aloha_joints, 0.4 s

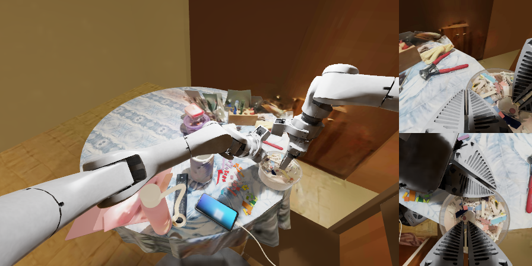R joints 33 -68 -94 -112 28 -74 56, 463 -325 106, -1 1 -100, 85 -53 -1, 6. L joints 3 7 70 -83 -55 44 16, 555 -284 85, 45 -62 -64, -82 -58 -1, 5. Base. Camera 56 24 647, 75 -1 -66, -1 -100 1
[0.058, 0.130, 1.218, -1.455, -0.966, 0.770, 0.273, 0.04, 0.580, -1.181, -1.639, -1.954, 0.485, -1.295, 0.974, 0.05, 0.000, 0.000, 0.000]

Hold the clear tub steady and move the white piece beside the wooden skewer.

[0.057, 0.132, 1.219, -1.456, -0.966, 0.768, 0.268, 0.01, 0.622, -1.045, -1.681, -1.746, 0.476, -1.218, 1.018, 0.02, 0.000, 0.000, 0.001]
